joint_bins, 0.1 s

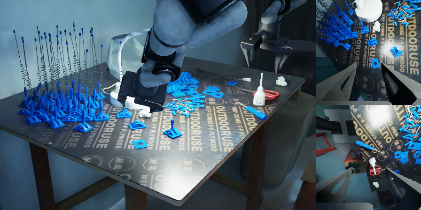R joints -55 72 -74 -141 -6 58 -56, 314 -177 147, 4 0 -100, 100 1 4, 89. L joints -32 79 -54 -125 42 28 1, 429 227 112, 57 -26 -78, -68 -68 -27, 63. Camera -210 805 486, 64 -65 -40, -71 -70 -1

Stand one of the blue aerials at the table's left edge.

128 128 128 128 128 128 128 252 133 124 132 134 133 118 135 163
